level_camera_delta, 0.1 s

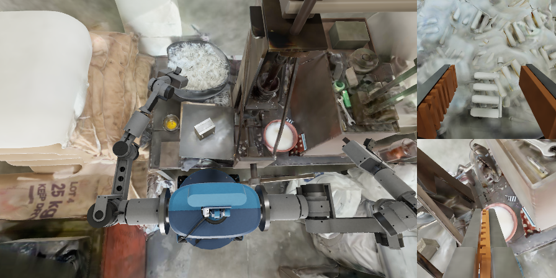R 503 717 216, -6 62 78, 85 44 -29, 0. L -136 1018 681, 33 71 63, 88 0 -47, 41. Camera 1223, 1 96 30, 100 -1 0

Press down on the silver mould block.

R500500500500500500500 L499504499500500500499
